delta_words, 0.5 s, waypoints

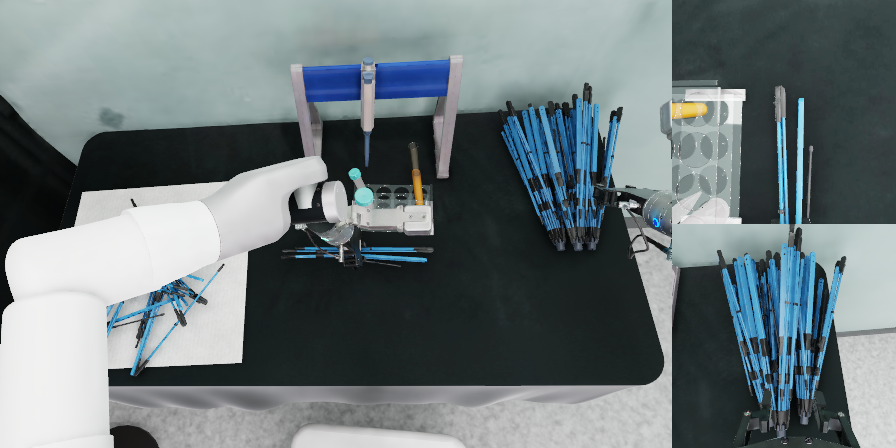R 397 694 366, 4 77 64, 100 2 -9, 40. L -28 821 326, 24 97 9, -3 10 -99, 20. Camera 876, -8 90 42, 100 9 0

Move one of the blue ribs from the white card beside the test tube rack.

R right 0 tipaway 0 close 1 L right 16 down 34 near 2 cw 1 close 20
